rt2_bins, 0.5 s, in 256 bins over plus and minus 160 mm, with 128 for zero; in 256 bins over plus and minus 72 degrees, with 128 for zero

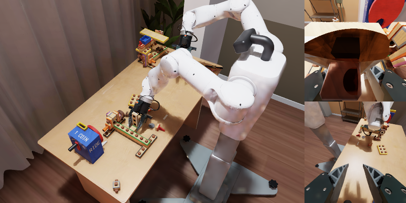R 420 -236 216, -20 64 -74, 95 32 2, 39. L 443 222 42, -1 71 -70, 100 0 0, 48. Camera -79 816 1036, 39 -58 -71, -83 -56 0

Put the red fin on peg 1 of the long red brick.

0 104 208 93 107 105 167 184 132 94 206 128 128 128 100
